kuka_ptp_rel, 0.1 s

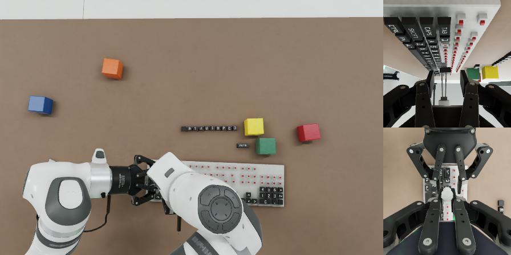R joints 23 4 24 -121 16 141 -49, 386 82 148, 1 34 -94, 100 -5 0, 15. L joints -7 -5 -18 -146 -80 127 -46, 391 92 79, -4 -82 -57, 100 -5 0, 42. Camera 457 4 867, 11 0 -99, -1 -100 0

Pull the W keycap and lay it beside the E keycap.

R: GRIP(0.0)
L: PTP_REL {A1 0.03, A2 0.00, A3 0.03, A4 0.01, A5 0.06, A6 -0.04, A7 -0.01}
L: GRIP(42.3)
